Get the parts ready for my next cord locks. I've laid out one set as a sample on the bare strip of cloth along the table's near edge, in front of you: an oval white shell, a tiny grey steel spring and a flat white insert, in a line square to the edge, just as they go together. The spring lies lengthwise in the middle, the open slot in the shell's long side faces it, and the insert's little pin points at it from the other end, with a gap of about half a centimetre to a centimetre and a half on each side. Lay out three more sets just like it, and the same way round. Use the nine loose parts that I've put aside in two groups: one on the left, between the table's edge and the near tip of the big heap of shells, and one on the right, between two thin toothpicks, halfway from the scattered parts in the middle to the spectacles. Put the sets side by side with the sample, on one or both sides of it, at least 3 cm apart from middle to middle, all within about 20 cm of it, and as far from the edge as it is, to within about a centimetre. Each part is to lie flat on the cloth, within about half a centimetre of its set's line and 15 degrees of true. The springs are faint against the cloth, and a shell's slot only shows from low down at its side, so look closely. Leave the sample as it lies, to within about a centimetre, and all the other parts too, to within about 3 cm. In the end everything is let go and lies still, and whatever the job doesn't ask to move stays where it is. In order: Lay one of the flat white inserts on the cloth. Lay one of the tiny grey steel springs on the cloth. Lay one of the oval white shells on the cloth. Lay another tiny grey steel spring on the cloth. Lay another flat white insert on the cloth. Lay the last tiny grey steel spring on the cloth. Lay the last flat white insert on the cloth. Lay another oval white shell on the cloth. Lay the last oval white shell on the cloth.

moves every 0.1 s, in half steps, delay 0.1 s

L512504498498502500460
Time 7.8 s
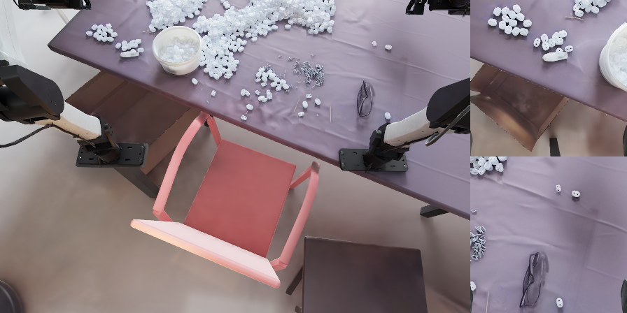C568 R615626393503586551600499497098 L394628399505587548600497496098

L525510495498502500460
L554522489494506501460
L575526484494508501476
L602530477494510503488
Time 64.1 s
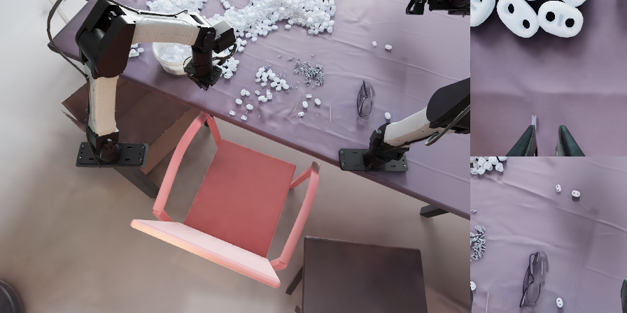C568 R615626393503586550600499497098 L469700390493600503587508451015

L493484505512504502500
L494484503510502501500
L494484503508502501500
L494482503508502501500
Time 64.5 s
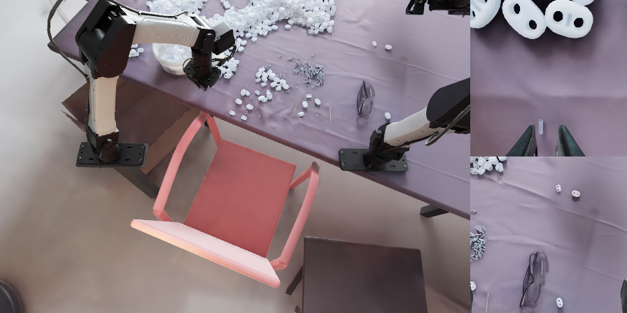C568 R615626393503586550600499497098 L469701391492600505586510450015

L496482501508502499500
L498486502506502499500
L502492500
L502500498
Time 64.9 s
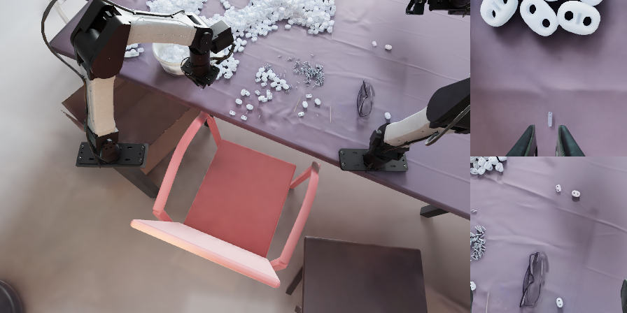C568 R615626393503586550600499497098 L468698391492599508586511450015

L502502498
L502502498
L502502498
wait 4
L499510496498500502500
L497518494496500503500
L495526493495500505500
L493532493493500507500
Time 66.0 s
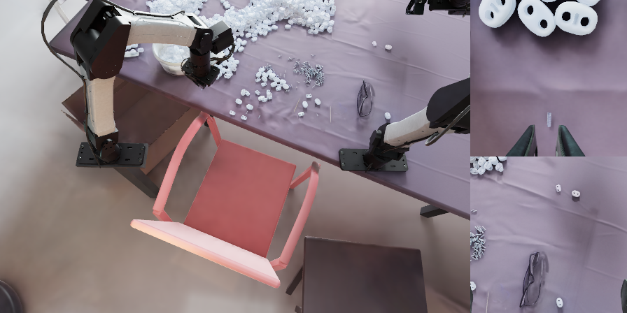C568 R615626393503586550600499497098 L468699391492599509585512449015

L491534493493500509500
L491534493493500509500
L491530495493500509500
L493526495493500507500
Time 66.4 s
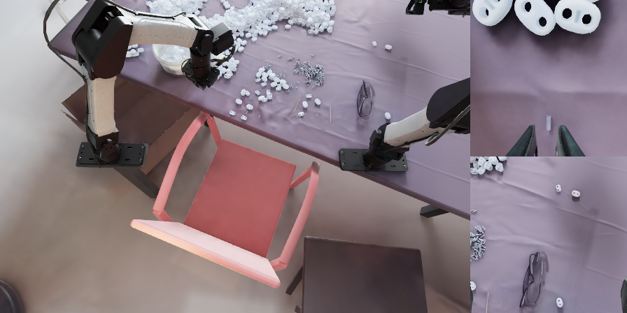C568 R615626393503586550600499497098 L467700391491599508585512449015

L493524495493500507500
L493522495495498505500
L495522495495498505500
L494518497495498505500
